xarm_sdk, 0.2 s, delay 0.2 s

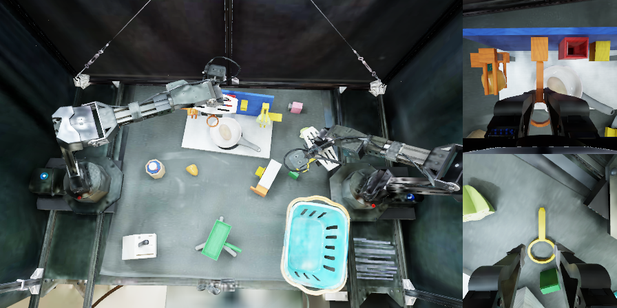R 116 -307 61, 1 1 -100, -86 -52 -1, 33. L 227 44 163, 24 -1 -97, -11 -99 -2, 9. Camera -192 -20 1043, 30 0 -95, 3 -100 1
right.set_servo_cartesian([115.9, -306.5, 61.1, -179.3, 0.6, -58.9])
right.set_gripper_position(456)
left.set_servo_cartesian([227.3, 44.4, 163.0, -178.9, -13.9, -6.7])
left.set_gripper_position(123)

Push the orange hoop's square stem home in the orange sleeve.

right.set_servo_cartesian([114.5, -308.2, 58.1, -179.6, 0.0, -58.7])
right.set_gripper_position(469)
left.set_servo_cartesian([238.1, 44.5, 165.2, -179.3, -14.2, -5.8])
left.set_gripper_position(0)
